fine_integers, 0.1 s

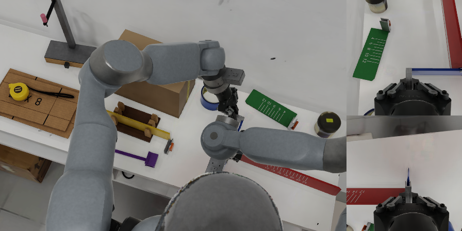R 421 18 78, 29 -8 -95, 7 100 -6, 13. L 562 31 59, -3 -43 -90, -100 7 1, 13. Camera -80 18 1300, 42 15 -90, 34 -94 0
42101,1783,7845,857,28374,-1065,1322,56206,3060,5943,18995,-20301,4258,1316

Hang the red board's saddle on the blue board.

42083,1800,7324,852,28369,-1049,0,56208,3062,5944,18990,-20298,4256,0
